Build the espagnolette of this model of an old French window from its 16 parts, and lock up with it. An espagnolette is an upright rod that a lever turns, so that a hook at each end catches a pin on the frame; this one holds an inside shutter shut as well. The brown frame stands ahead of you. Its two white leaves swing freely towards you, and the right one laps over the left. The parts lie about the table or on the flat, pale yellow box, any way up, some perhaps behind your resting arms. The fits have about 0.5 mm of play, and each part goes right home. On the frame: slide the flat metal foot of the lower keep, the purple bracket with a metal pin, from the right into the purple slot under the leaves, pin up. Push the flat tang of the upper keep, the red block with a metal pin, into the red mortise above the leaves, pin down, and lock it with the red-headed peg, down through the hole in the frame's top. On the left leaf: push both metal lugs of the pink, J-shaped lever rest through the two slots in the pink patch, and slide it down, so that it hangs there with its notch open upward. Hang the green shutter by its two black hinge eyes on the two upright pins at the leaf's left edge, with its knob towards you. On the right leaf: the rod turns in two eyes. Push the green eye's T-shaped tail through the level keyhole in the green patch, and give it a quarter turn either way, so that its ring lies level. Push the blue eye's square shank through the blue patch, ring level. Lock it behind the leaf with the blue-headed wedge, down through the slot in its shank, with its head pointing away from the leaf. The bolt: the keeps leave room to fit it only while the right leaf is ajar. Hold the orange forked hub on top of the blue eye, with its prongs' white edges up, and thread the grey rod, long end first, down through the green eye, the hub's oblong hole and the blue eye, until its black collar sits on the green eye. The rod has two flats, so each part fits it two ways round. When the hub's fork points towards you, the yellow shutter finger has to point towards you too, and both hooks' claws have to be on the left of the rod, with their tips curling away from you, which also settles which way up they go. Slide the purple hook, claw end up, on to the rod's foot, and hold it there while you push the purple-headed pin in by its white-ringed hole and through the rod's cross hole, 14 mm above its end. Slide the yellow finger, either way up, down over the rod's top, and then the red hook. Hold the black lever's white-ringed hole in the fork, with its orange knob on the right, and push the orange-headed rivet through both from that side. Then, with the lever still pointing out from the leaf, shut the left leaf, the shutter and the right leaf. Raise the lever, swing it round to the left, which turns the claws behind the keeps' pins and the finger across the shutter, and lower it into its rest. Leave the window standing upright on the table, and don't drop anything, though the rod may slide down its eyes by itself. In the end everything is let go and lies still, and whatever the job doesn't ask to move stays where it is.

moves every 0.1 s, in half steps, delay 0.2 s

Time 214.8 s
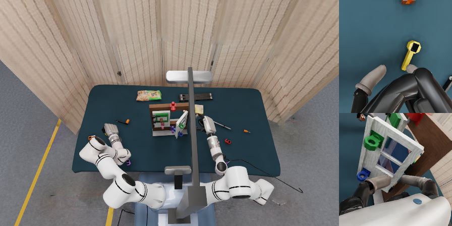C560 R541757390422547542524460589017e611744285 L399802388482598504482493598031e416711332

R541528509495508494500 L469508504495498513500e487524480
R550536511490510492500 L452510506492498518500e487532474
R563544516489512491500 L440514503493494520500
R539526510493508495500 L466510501495498513500
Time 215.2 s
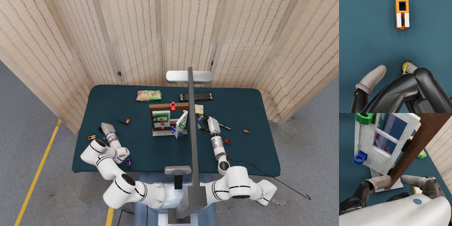C560 R552765392428554544528464589017e613742284 L388803389467594498480495598032e416715330

R539526508493506495500 L467510500494498511500
R550534511492508494500 L450510502489496518500e498532480
R562542514492512491500 L442510501489496521500e500540476
R538526509495508494500e499502496 L468512497495496510500
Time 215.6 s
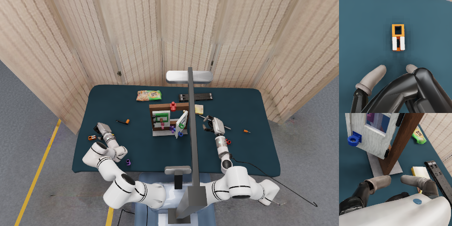C560 R560770394432558545531468589017e615741284 L380804389457590493479497598032e416719328

R536524507493506495500 L490506498
R549534509490508495500 L503504500
R565542512489512491500 Le487512477
R538524509495506494500 Le486514472
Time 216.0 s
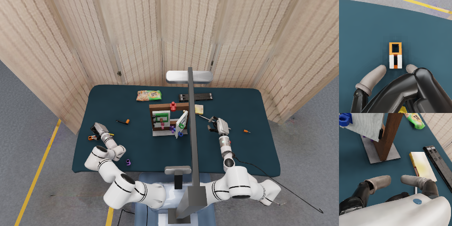C560 R569777396438564545535471589017e616740284 L374806389451586490477499597032e416724325

R538524509495506494500 L501504499
R548532511492508491500
R560538513490512492500
R538522509494508497500e497502503 Le494508484
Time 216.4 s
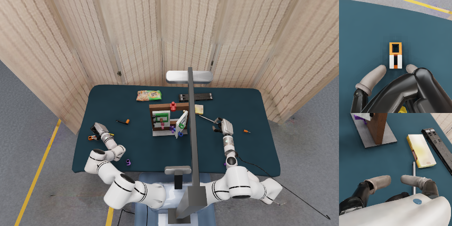C560 R579784398444569545539474588017e617739286 L374806389451586489477499597032e415726322

R539522508493506495500 Le491510481
R549534507490508492500
R563538510489512491500
R536522507493506495500
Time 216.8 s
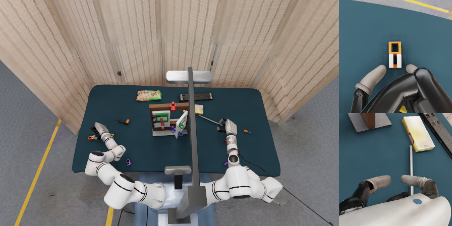C560 R590791400451575544544478587017e617738288 L374806389451586489477499597032e414727320

R538522509495506494500
R549532509492508494500
R556534508490510492500 Le495508486
R536520507495506494500 Le495508486
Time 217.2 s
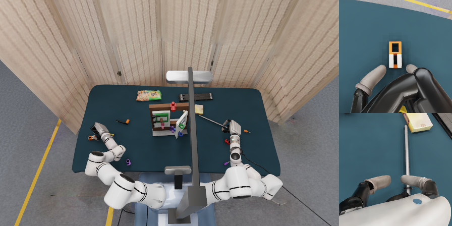C560 R598796401456579542547480586017e618738290 L374806389451587489477499597032e414727320

R531516507496506496500e495506507
R531518504494506497500
R528518504494506497500
R521512505496504498500
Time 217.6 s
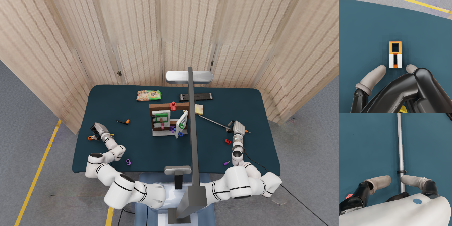C560 R607801402462583540551482584017e617738293 L374806389451587489477499597032e413728319

R518508505497502497500
R514508503497502497500
R511506503
R511506503499502499500
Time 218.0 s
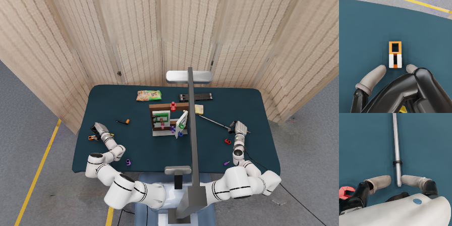C560 R611804402464585539553484583017e617737294 L374806389451587489477499597032e413728318

R513506502 Le496506490
R511504503499502499500 Le496506490
R508504503
R503502503
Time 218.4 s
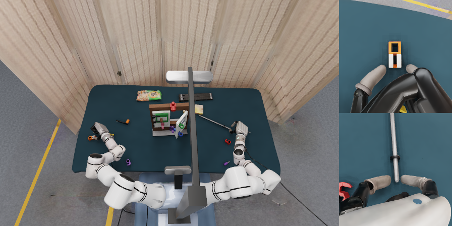C560 R614806403466586538554484583017e617737295 L374806390451586489477499597032e413729318

hold
hold
hold
hold
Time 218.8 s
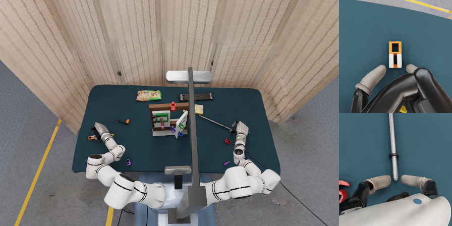C560 R614806403466586538554485583017e617738296 L374806389451587489477499597032e413730317

R497512506499502499500 L494512500
R494522508 L492522500
R490522507 L493524498
R493514504 L497516500
R496510504 L499512501
R497508506 L499512501
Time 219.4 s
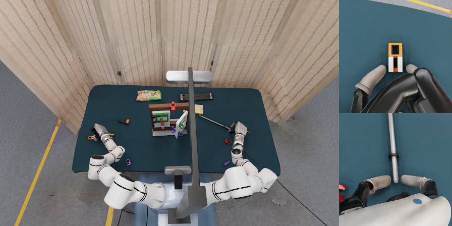C560 R613810404467586538555485582017e614740298 L372809389451587489476499597032e415732317

R496510504 L499512501
R496506504 L500506503
R497506503500500500495 L500506503500502500495
R498508504500500500495 L500508503500502500495
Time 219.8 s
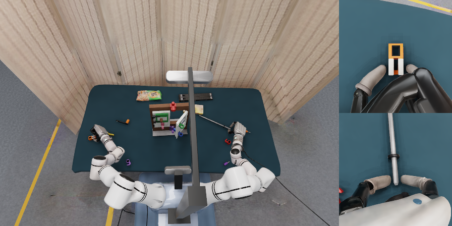C560 R613812405467586538555485582017e613741299 L371812389451587489476499597032e417734317

R499510501500500500495 L501506501500502500494
R499506501500500500495 L503504503500502500495
R500502500500500500486 L501502501500500500474
R500500500500500500488 L501500501500500500476
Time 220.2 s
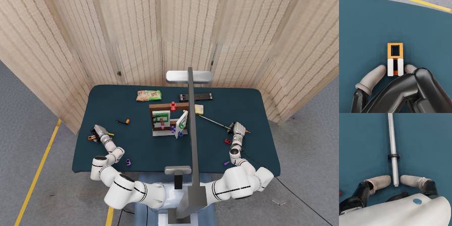C560 R613813405467586538555485582015e612742299 L371813389451587490477499597028e417734317

R500500500500500500494 L501500501500500500483
R500500500500500500494 L501500501500500500483
R500500500500500500494 L501500501500500500483
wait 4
R500490500 L501488501
R500480500 L501476501
R508470490 L500460500
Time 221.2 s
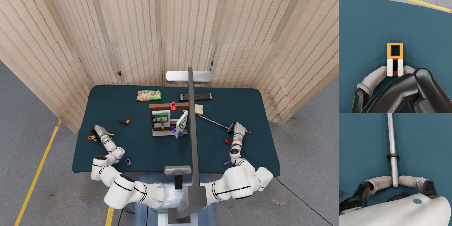C560 R612813405467587538555485582009e613741299 L372813389451587489478500598021e417733317

R515468481 L499454496
R515478478 L506464497
R512490481 L507478496
R509496483 L507488496
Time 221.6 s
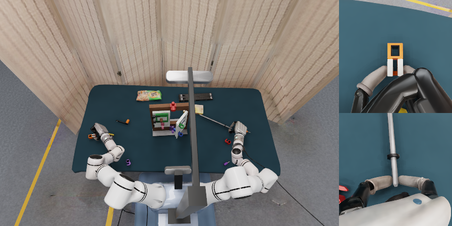C560 R613807403467586538555485582009e616739297 L373806389451586489478500598021e413729317

R508496485 L506490497
R506496486 L506490497
R509498486 L507490496
R509496486 L507488499
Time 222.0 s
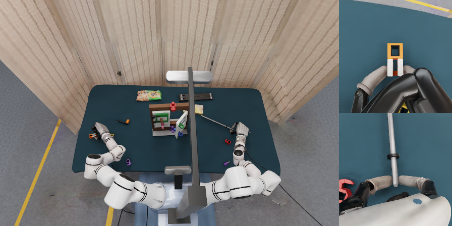C560 R614806400467586538555485582009e617738294 L376804389451587489478500598021e412728317

R505498490 L501492499
R502500496 L500494500
L499496501
L497496500
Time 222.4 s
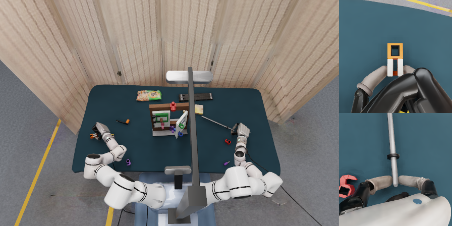C560 R615805399467586538555485582009e618737292 L377803388451587489478500597021e411727317

L497496500
L497496500
L497496500
L497496500
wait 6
R499474496502496496494 L528498499500510500490
R499450493505492493494 L558496496500520500490
R500440492506492492494 L573496494499524501490
